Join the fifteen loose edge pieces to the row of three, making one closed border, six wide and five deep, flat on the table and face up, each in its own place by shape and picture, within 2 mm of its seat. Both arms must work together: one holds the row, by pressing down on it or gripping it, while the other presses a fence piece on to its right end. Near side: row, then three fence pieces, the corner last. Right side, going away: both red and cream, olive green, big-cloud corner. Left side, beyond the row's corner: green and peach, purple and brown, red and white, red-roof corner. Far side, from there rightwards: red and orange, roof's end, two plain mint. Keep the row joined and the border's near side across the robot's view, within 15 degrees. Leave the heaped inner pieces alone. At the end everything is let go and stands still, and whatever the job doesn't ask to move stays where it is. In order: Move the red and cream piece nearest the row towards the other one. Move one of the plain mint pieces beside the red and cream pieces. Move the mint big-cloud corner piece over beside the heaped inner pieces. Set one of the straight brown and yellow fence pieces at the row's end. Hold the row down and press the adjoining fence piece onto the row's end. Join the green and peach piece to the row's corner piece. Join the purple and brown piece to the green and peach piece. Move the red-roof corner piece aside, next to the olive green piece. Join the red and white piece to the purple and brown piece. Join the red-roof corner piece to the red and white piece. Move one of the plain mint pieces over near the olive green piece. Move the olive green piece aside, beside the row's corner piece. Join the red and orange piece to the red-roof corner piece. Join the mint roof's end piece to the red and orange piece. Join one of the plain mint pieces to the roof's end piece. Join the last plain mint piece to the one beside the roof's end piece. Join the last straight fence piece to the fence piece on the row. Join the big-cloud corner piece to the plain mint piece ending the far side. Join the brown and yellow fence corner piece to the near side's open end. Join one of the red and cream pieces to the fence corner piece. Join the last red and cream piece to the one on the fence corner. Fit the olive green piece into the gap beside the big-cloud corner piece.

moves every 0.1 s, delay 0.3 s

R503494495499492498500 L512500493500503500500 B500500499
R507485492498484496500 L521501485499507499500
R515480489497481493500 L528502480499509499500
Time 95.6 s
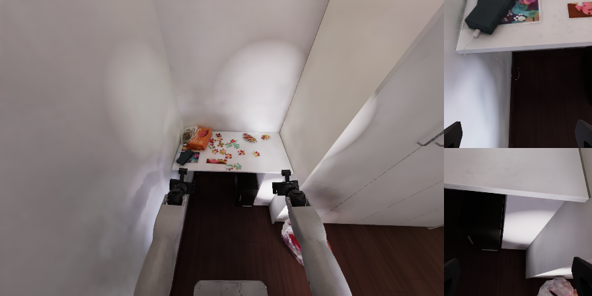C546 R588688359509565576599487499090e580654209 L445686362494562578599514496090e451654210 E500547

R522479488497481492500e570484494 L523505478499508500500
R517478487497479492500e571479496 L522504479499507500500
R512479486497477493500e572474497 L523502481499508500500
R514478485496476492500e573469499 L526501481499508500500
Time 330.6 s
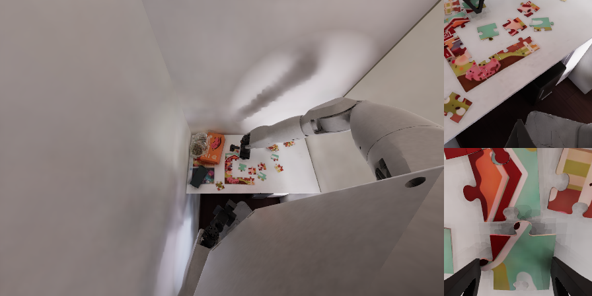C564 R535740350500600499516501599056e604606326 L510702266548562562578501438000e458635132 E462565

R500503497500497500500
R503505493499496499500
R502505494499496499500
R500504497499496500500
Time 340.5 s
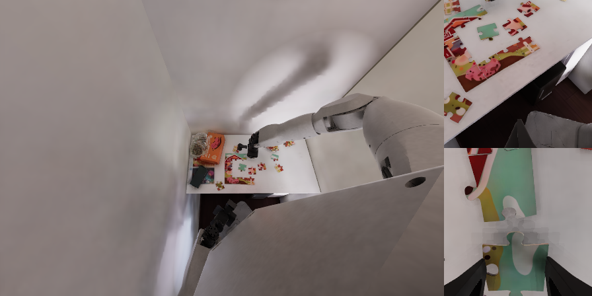C564 R549739350501600498515502599047e613601325 L510702266548562562578501438000e458635132 E462565

R496504500500496500500e499508494
R498506495500497500500
R501508492499496500500
R501507493499496500500
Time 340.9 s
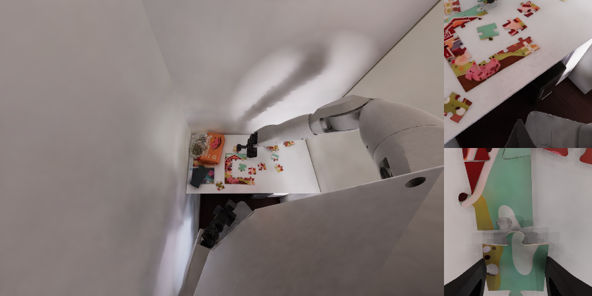C564 R546740353500600499510501600047e611603325 L510702266548562562578501438000e458635132 E462565

R498502499
R495499501
R496499501
R497498501
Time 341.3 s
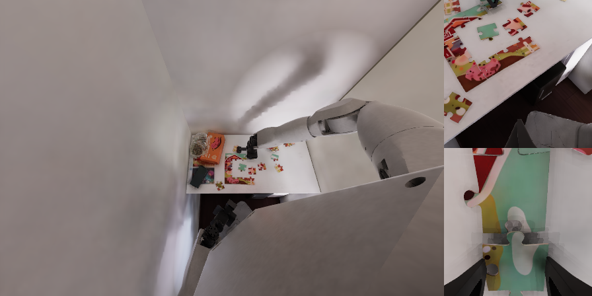C564 R548743349501600498505502600047e610604324 L510702266548562562578501438000e458635132 E462565

R497498501
R497498501
R497498500
R498499500
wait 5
R499502499
R499504498
R499503498
hold
R502500500
R502500500
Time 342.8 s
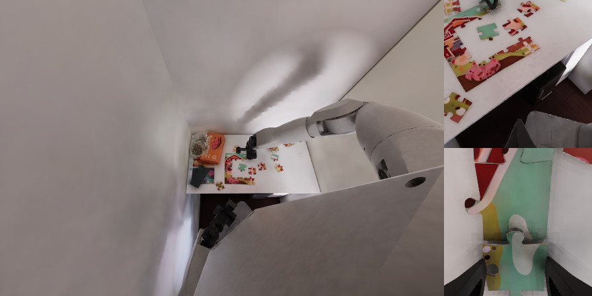C564 R546744349501600498505502600047e609605324 L510702266548562562578501438000e458635132 E462565

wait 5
R500500501
hold
hold
hold
R498499499
hold
